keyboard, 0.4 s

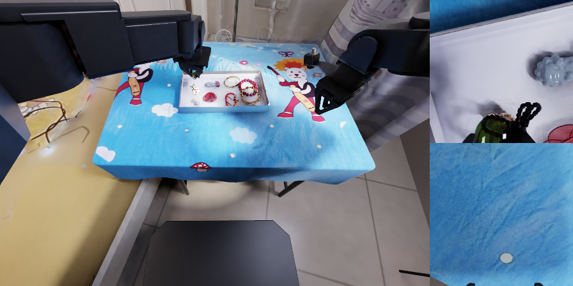R 284 347 306, 1 100 0, 82 -1 58, 28. L -65 393 497, 0 97 24, 98 5 -17, 23. Base. Camera 469, 0 87 50, 100 0 0

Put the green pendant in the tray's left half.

R> z2 L> a11 f25 w27 q1 x5
